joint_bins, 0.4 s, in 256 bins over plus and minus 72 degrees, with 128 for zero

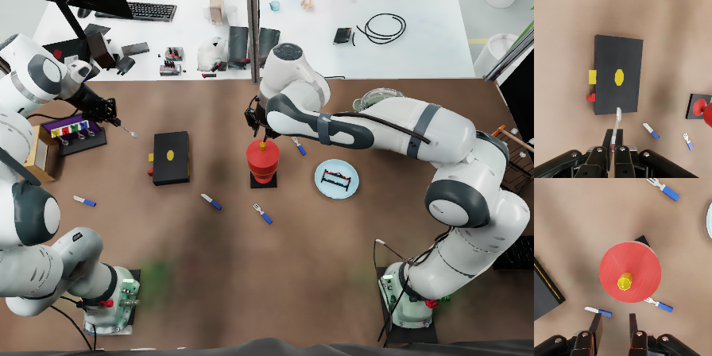R joints 28 13 23 -95 2 115 74, 423 -16 345, -1 18 -98, -44 -88 -16, 31. L joints 51 -17 -44 -123 -33 104 10, 490 478 338, -1 -36 -93, 18 -92 35, 6. Camera -150 -28 1208, 44 -1 -90, -1 -100 0

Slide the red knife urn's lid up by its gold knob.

142 143 121 149 115 111 186 89 134 148 131 132 153 142 125 0
